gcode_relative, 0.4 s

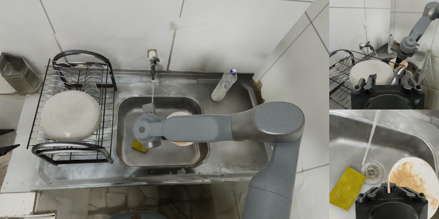R 493 -128 21, 37 -32 -87, 4 -93 36, 6. L 345 317 321, 45 -81 -37, -87 -48 1, 46. Camera 147 -1 864, 46 -14 -88, -6 -99 12

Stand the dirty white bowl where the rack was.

T1 G91 G1 X-0.1 Y0.1 Z0.8 A0.0 B0.0 C0.0 S0.0
T2 G91 G1 X0.0 Y0.0 Z0.0 A0.0 B0.0 C0.0 S47.5
